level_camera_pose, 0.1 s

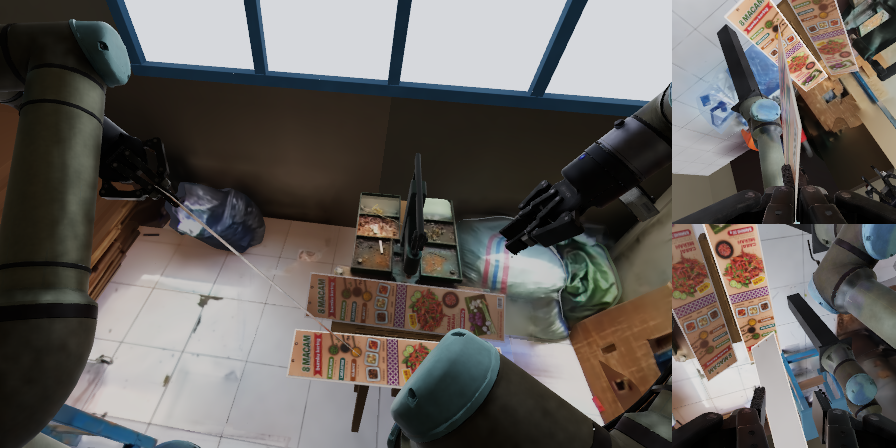R 289 418 365, -55 83 -10, -24 -27 -93, 39. L -265 389 423, 76 56 -33, 58 -36 73, 3. Camera 1579, 1 73 69, 100 -1 0
R572604341445583490476473407039 L434597356576556467558464573003

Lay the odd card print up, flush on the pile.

R558589343451587494481483403040 L454589354571565472553478582000
